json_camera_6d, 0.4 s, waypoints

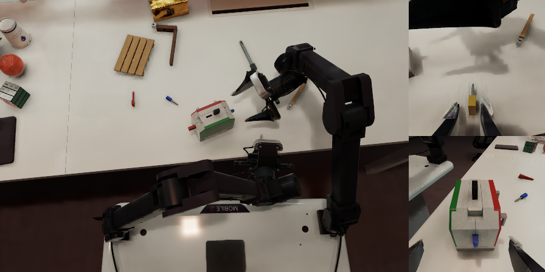R 114 -90 891, -87 46 18, -40 -87 30, 86. L 178 32 920, 6 -73 68, 100 6 -2, 23. Camera 902, -1 -33 -95
{"right": {"position": [0.114, -0.090, 0.891], "rotation": [-0.294, -0.189, -0.937, -0.400, -0.866, 0.300], "gripper": 0.086}, "left": {"position": [0.178, 0.032, 0.920], "rotation": [0.025, -0.684, -0.729, 0.998, 0.059, -0.021], "gripper": 0.023}}

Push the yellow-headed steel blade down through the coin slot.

{"right": {"position": [0.114, -0.090, 0.891], "rotation": [-0.291, -0.188, -0.938, -0.401, -0.866, 0.298], "gripper": 0.088}, "left": {"position": [0.179, 0.030, 0.927], "rotation": [0.026, -0.695, -0.718, 0.997, 0.070, -0.031], "gripper": 0.024}}
